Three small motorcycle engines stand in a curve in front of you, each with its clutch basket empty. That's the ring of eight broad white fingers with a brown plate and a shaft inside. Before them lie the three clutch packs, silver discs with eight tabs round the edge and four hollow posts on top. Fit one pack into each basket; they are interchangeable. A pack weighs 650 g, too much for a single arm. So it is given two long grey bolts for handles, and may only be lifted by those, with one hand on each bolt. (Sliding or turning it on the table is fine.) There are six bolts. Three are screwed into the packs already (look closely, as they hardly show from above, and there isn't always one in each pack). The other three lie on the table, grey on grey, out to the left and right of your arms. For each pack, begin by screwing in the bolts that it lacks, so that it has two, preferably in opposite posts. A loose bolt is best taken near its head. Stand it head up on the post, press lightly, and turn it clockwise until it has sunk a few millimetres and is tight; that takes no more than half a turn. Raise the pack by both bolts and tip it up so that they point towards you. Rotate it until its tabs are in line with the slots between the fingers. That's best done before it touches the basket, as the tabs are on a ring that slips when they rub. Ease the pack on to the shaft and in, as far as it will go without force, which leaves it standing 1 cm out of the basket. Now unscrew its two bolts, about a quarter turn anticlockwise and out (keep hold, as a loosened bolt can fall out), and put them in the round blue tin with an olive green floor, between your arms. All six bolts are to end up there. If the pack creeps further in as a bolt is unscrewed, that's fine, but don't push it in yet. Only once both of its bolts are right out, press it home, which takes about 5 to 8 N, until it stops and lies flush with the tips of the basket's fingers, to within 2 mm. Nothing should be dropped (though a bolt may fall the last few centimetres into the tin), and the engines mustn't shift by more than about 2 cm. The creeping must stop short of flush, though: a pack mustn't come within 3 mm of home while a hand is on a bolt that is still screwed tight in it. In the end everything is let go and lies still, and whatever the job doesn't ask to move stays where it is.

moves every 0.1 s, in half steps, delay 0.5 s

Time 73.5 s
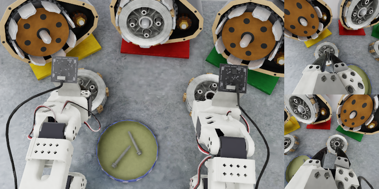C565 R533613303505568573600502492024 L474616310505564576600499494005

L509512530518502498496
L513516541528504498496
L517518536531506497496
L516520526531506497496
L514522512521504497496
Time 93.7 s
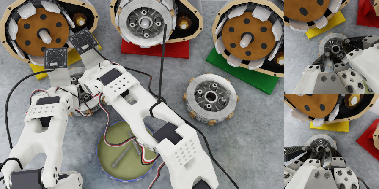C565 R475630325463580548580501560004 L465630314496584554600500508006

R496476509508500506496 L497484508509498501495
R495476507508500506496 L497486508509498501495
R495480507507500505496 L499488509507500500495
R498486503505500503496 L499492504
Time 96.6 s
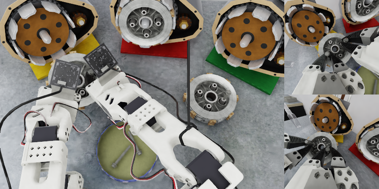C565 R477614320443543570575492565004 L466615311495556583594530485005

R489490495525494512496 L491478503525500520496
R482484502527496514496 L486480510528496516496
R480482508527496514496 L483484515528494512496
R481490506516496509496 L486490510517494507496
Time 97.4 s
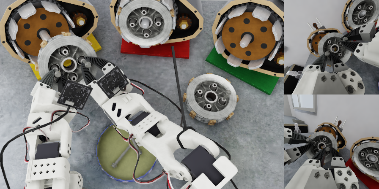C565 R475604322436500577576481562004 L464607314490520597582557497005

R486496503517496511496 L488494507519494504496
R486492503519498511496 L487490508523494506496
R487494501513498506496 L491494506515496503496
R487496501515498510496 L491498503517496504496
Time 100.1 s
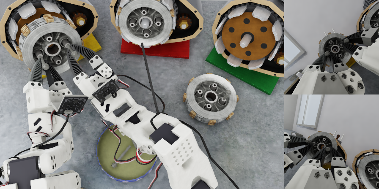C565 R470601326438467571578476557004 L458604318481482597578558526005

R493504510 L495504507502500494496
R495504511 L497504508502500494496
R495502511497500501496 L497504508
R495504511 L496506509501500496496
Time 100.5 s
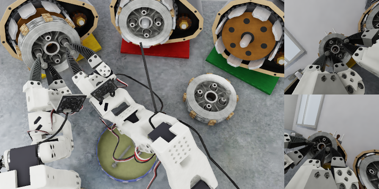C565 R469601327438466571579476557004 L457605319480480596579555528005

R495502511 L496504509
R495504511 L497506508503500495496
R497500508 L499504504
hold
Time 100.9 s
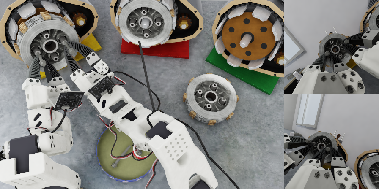C565 R468602329438467571579476557004 L456605321479479596579554529005

hold
hold
hold
L502502501
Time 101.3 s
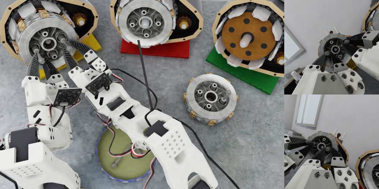C565 R467603330438467571579476557004 L455606323478478595580552530005

R498500506 L498502503
R497500508499500502496 L499502504
R495502507 L497502505499500497496
R495502507 L497504508
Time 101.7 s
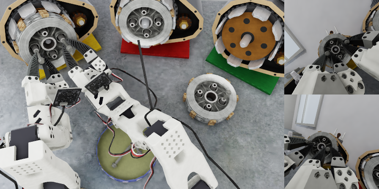C565 R467602331438467572579476557004 L455606323478478595581551530005

R497504508 L497506508499500497496
R497504508 L495506507
R497510505496500499496 L497508505
R498514503 L499508502498500499496
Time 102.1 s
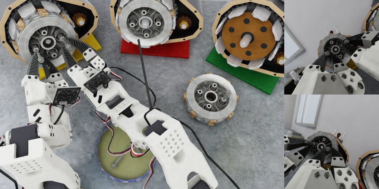C565 R466603331438468572579476557004 L455606323478478595581550530005

R498510503 L500506500
R499514502494500498496 L500510500495500497496
R500520500491500496496 L501514498492500497496
R500524500492500494496 L502516497491500496496
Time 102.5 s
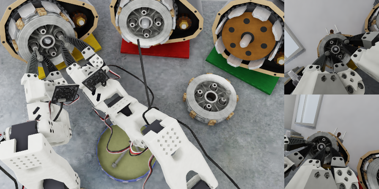C565 R465603333439468572579476557004 L454607325477478595581549531005

R500530500488500492496 L502520497488500497496
R500528500490500493496 L501520498488500497496
R500526500490500493496 L502518497489500498496
R498526499490500493496 L502518497489500498496
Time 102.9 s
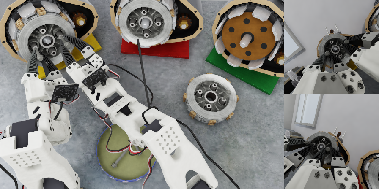C565 R465603333439467572579476556004 L454607325477478595582549531005

R500524500490500493496 L502518497489500498496
R500526500490500493496 L502516497489500498496
R500526500490500493496 L502518497489500498496
R500522500492500494496 L501516498492500497496
R500520500493500495496 L501512498494500498496
R500514500 L499508497
R500510500 L500508500
R500510500 L501506498
R500508500 L501506498
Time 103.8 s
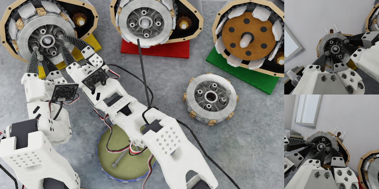C565 R465604333439468572579476557004 L454608325477479595582549531005

R500506500 L500506500
R500506500
R500504500
hold
hold
L500502500500500500517
L500500500500500500517
L500500500500500500513
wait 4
L498498499
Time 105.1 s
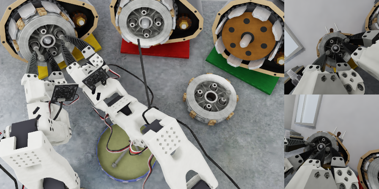C565 R465604333439468572579476557004 L454608325477480595582549530019

L498494499
L498490492495498504500
L499488487491496506500
R496494502498502492496 L509488477485500507500
R495490504497504483496 L519490469479504505500
R492494502488506460496 L501498474477500480500
R489496498485504441496 L481506485478492454500
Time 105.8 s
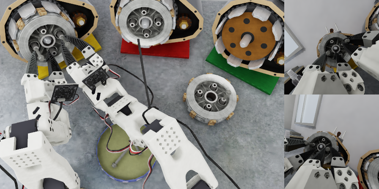C565 R465604333439468572579476557004 L454607324477480595582549530020

R494496491492502429496 L468498490486484428500
R497494486502498426496 L462486491491476414500
R496492488516492426496 L462478488495470412500
R494490491530488428496 L465478484495464412500
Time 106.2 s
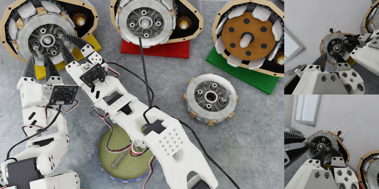C565 R465604334437481575577470557005 L455606319476495597583551523020

R493494493536484430496 L466474482497458416500
R491496492537482431496 L465474481498452418500
R494498491539480432496 L468474476499446420500
R495496489540478435496 L473474469498442421500
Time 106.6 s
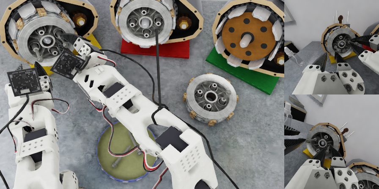C565 R464602332436513575552435556005 L448606317467525591594498535020

R497498491540476435496 L485480480499466458500
R495500489541474436496 L495490497500492493500
R498502489534476443496
R503506485527478450496
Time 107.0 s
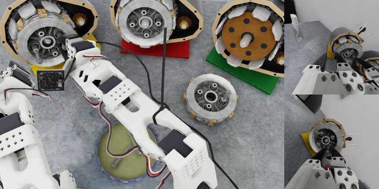C565 R462601330437526573504407537005 L441602313462552577558449564020

R506502480517484468496
R508490474510490485496
R505490482506494495496
R498494492
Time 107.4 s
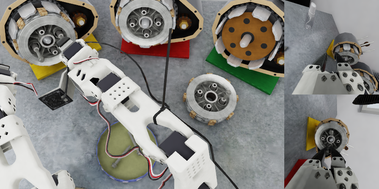C565 R461602328439536570457410508005 L439600310461560570537440571020

R497494498
R497494498
R497494498
R495494497
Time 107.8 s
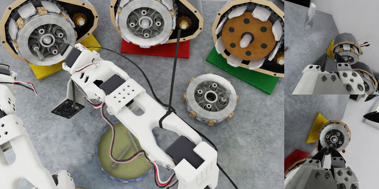C565 R463602325440540569444417499005 L439599310461559570537440571020

R497496498
R497496498
R497496498
hold
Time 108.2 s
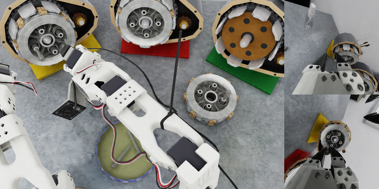C565 R463603325440540569443418499004 L439599310461559570537440571020

hold
hold
R503500492491504506496 L513502502500506500500
R509500487482508512496 L530504506498512499500
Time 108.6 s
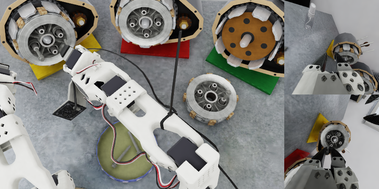C565 R463602325440540569443418498004 L439599310461559570537440571020

R520502470459520525496 L554504510497526501500
R532506457442528535496 L575502515499536502500
R540510445437536539496 L567506519501534503505
R547518442431540540496 L554512520501528503505
R551528440430544539496 L529518525501518503500
R552532438431548537496 L510524528499508502500
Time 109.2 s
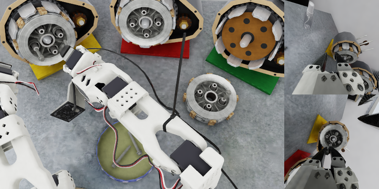C565 R465602322440543567451414512004 L443599311466560573542440568020

R555540438433550534496 L503518517
R555544441434554533496 L505508503
R555552441434556530496 L504502501
R552556441436558529496 L506502502
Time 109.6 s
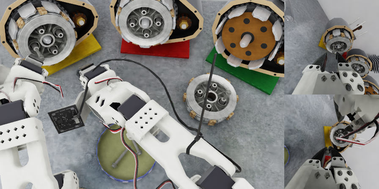C565 R474604310443555560489422562004 L453600316479558579555440558025

R545560451447552524496 L506502502
R540562459456546518496 L506502502
R525562474472530510496
R513562485483514503496
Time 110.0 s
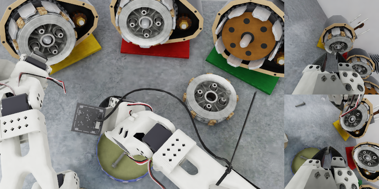C565 R486613297448568551534462586004 L453602317480559578555441559025

R506536495492508502496
R505514496494504498496
hold
hold
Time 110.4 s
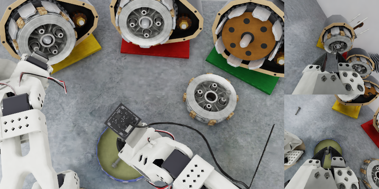C565 R493626289453576544563495577004 L454603318481559578556441558025

hold
R500502500497502501518 L498498503
R501504498498502499518 L498494506504500501500
R501490503502502501515 L499498512
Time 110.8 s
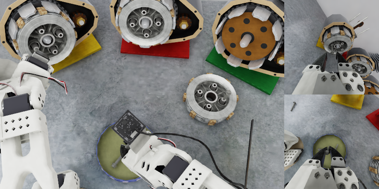C565 R494630288452577543565497576004 L454603318481559578556441558025

R499476509502504504500 L499504516500502500500
R515466520502516504500 L501508520497500498494
R528454534503528507500 L500504524502500497494
R558452549506548509500 L500504524502500497493
R581456562508564510500 L500504524
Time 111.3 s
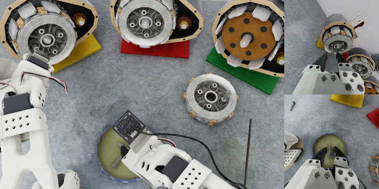C565 R494630288454578542566498575021 L454603319481558579556440557025

R601460557510572510500 L500500514501500498481
R615464547512576508500 L499496504501498498483
R623466529513576506500 L500494500506494495492
R627466512512578503500 L497498498508490488500
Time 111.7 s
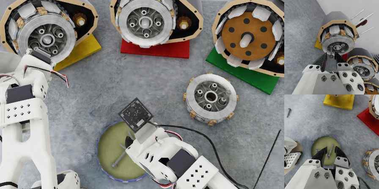C565 R501623294461576552579499561022 L454606323483561578557442558019

R577478504508546503500 L498496496521480476500
R524492500502514501500 L498494496532472464500
L497492493535468456496
L496492492537468450496
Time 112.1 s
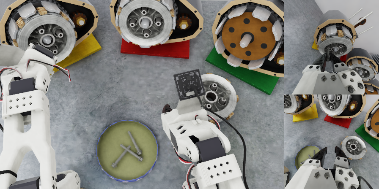C565 R523616303490570571599501512022 L454606325484559579556440557005

L491492492536468447496
L485492490537468446496
L487494491536472444496
L487496491536476444496
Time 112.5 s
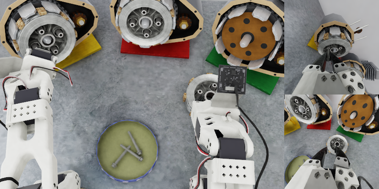C565 R533613303504567574600502493022 L455605325482549585535422552005

L488498492537478443496
L490502490535480442496
L490504490538484444496
L490502490543488444496
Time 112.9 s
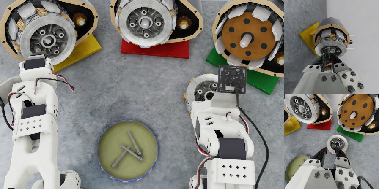C565 R533613303504567574600502493022 L454603323480530593486405528005

L500500490536494454496
L506498487531500465496
L510492482524502480496
L510492478513502492496
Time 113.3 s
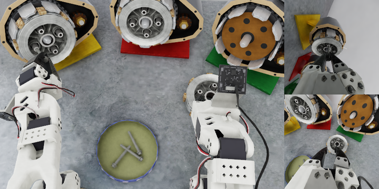C565 R533613303504567574600502492022 L452602322477512597446416497005

L507492486507502497496
L502494497
hold
hold
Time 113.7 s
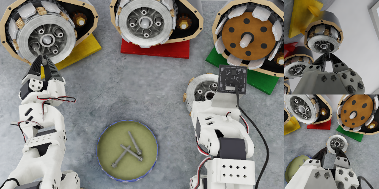C565 R533613303504567574600502492022 L452603319476497597427435479005

hold
L505500503497502505496
L513502506491506513496
L530512509479514531496
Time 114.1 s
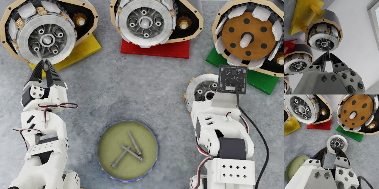C565 R533613303504567574600502492022 L453602317476494597426436478005

L544518510470520547496
L553520507466528557496
L560522505467534562496
L561524496470538565496
L560522490473542564496
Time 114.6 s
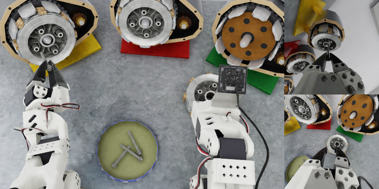C565 R533613303504567574600502492022 L456604318482501598433427488005

L556522482475544565496
L554520478478548565496
L551520472483552564496
L550520466486556563496
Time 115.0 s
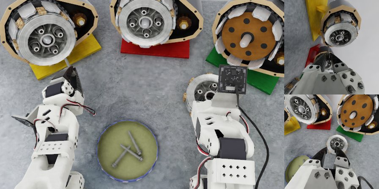C565 R533613303504567574600502492022 L469610318501523597472407523005

L544520460486560563496
L541516458490562561496
L534514453491566559496
L532516447492570558496
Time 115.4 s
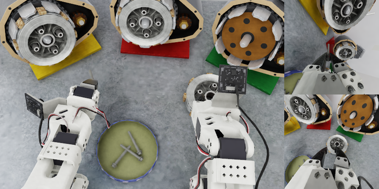C565 R533613303504567574600502492022 L479615315516543589522411539005

L524514444496572555496
L516514441496574553496
L510510439497576551496
L504510437498578549496
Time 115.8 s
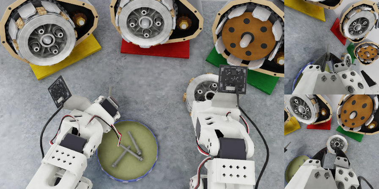C565 R533613303504567574600502492022 L490621304529566570579443521005

L497514444498572542496
L492522451497564537496
L494534469497542522496
L497544483499522512496
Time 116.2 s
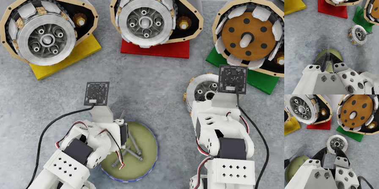C565 R533613303504567574600502492022 L494625291532582548594479473005

L499528494501510503496
L499510497
hold
hold
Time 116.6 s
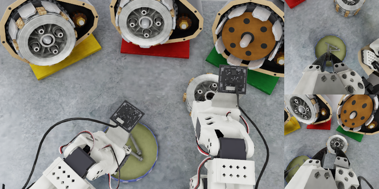C565 R533613303504567574600502492022 L493629281529590533576500435005

hold
hold
L500500500500500500518
L500500500500500500518
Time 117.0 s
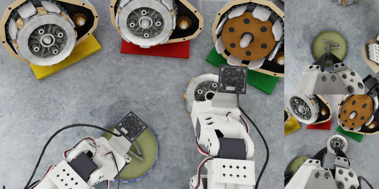C565 R533613303504567574600502492022 L493632280529590532573501432005

L500500500500500500514
hold
hold
hold
hold
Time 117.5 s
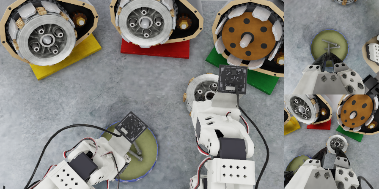C565 R533613303504567574600502492022 L493632280529590532573501432018

L500492500498502503500
L499482497
L500468507499496502500
L499460519501488498500
L497460551512472489495
L492466579524460480495
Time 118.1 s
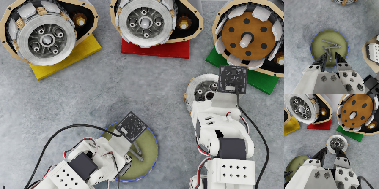C565 R533613303504567574600502492022 L493632280529590532573501431021

L476470592535452478492
L459470596537448477495
L439474589536446483494
L424478579535446488500
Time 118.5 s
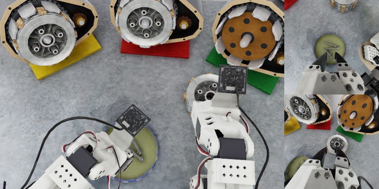C565 R533613303504567574600502492022 L493626284529589536577501437020

L409472569537446492500
L401466560539444493500
L394464546540446498491
L387460534540448501491
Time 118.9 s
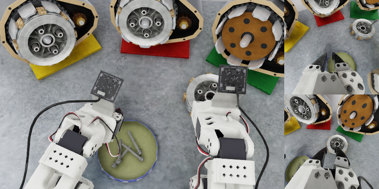C565 R533613303504567574600502492022 L488620302525572564593500463012

L407474526529460503500
L428488521518470502500
L455496520510482500500
L475502519503492499500
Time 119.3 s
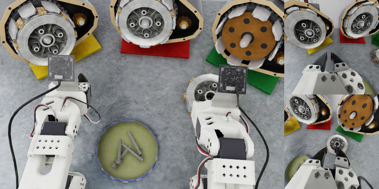C565 R533613303504567574600502492022 L467611317496544590600499505003

L484506513
L485500511
L487500513503496499500
L487502513
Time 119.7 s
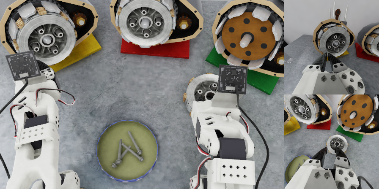C565 R533613303504567574600502492022 L453608322476531592597499526000

L485502511
L486504510
L488502507
L488502507
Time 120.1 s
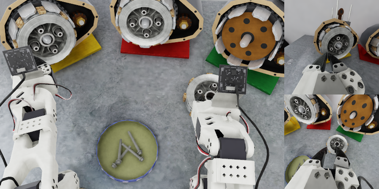C565 R533613303504567574600502492022 L452609324475531592596499526000

L488500507
L488502507
L488500507
L488500507
